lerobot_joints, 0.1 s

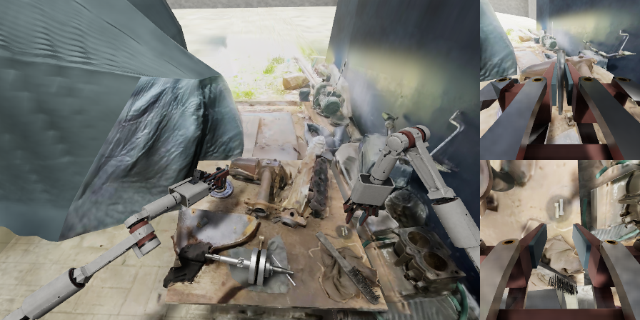R joints 145 -62 -117 -83 47 122 34, 555 -365 105, 2 0 -100, -18 -98 -1, 33. L joints -102 -72 142 -111 11 30 -43, 677 64 210, 74 -63 -22, -60 -78 18, 8. Torso joints 274. Base. Camera 111 -1 745, 76 1 -64, 0 -100 -2
{"right_j1.pos": 145.4, "right_j2.pos": -61.9, "right_j3.pos": -116.9, "right_j4.pos": -83.3, "right_j5.pos": 46.7, "right_j6.pos": 122.4, "right_j7.pos": 34.3, "right_grip.pos": 42, "left_j1.pos": -101.9, "left_j2.pos": -71.9, "left_j3.pos": 141.8, "left_j4.pos": -111.0, "left_j5.pos": 11.0, "left_j6.pos": 30.3, "left_j7.pos": -42.5, "left_grip.pos": 10, "t1.pos": 274.4, "forward.pos": 0.0, "left.pos": 0.0, "turn_left.pos": 0.0}

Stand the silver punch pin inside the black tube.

{"right_j1.pos": 145.0, "right_j2.pos": -63.3, "right_j3.pos": -116.4, "right_j4.pos": -79.5, "right_j5.pos": 43.7, "right_j6.pos": 120.3, "right_j7.pos": 32.5, "right_grip.pos": 41, "left_j1.pos": -101.4, "left_j2.pos": -70.0, "left_j3.pos": 136.9, "left_j4.pos": -97.3, "left_j5.pos": 10.3, "left_j6.pos": 0.7, "left_j7.pos": -39.1, "left_grip.pos": 0, "t1.pos": 274.4, "forward.pos": 0.0, "left.pos": 0.0, "turn_left.pos": 0.1}
